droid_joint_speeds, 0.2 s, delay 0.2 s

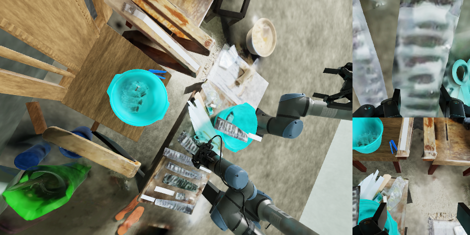R joints -72 -54 -111 -77 81 14, 380 -366 439, 49 -1 -87, 1 -100 2, 88. L joints -105 -104 -121 -44 90 -5, 425 50 46, 0 0 -100, -20 -98 0, 48. Camera 927 -9 722, -42 -7 -91, -80 -44 40

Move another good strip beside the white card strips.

[0.00, 0.00, 0.00, 0.00, 0.00, 0.00, 0.00, 0.00, -0.13, -0.06, 0.19, 0.00, 0.00, 0.92]
